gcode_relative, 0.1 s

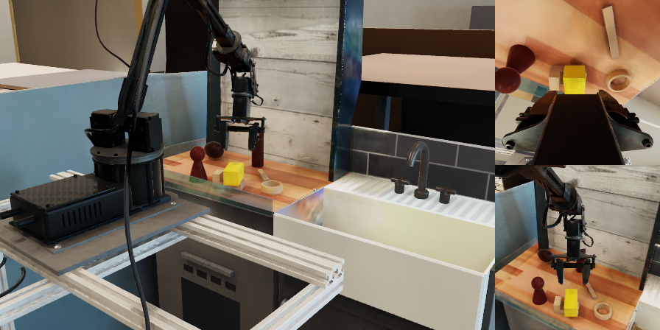R 307 73 80, -30 -18 -94, 52 -85 -1, 45. Camera -396 -559 329, 72 63 -29, 65 -76 0

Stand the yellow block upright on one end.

G91 G1 X-0.2 Y-0.5 Z-1.8 A-0.4 B0.5 C-0.1 S45.9
